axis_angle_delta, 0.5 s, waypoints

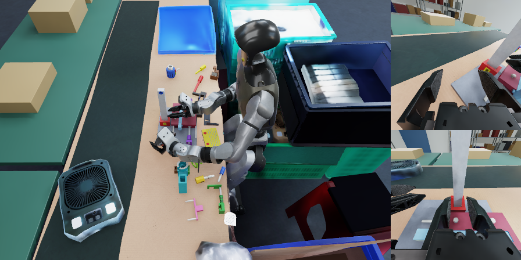R 334 -39 79, 96 -5 -26, -5 -100 -1, 28. L 389 70 60, 67 -69 -27, -68 -72 16, 68. Camera 260 737 948, -3 -61 -79, -100 5 0

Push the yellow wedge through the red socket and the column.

right position: -9.3 -13.9 0.8; rotation: -0.11 0.94 0.34 18.8; gripper: 2.9
left position: 0.0 0.0 0.0; gripper: 6.8
